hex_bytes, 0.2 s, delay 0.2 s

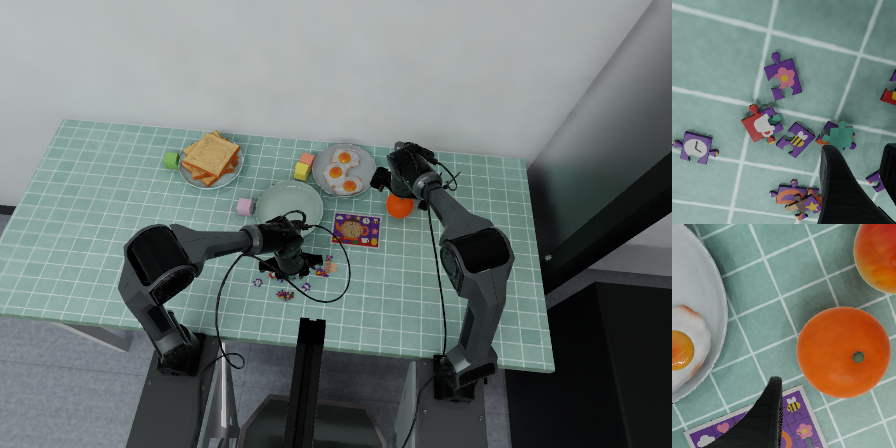R 180 878 543, 12 97 22, 88 0 -48, 99. L -88 950 359, 0 100 0, 99 0 13, 26. Camera 979, 2 89 46, 100 -2 0

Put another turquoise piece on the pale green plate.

8008008008008008000008037DE832800800800BC5
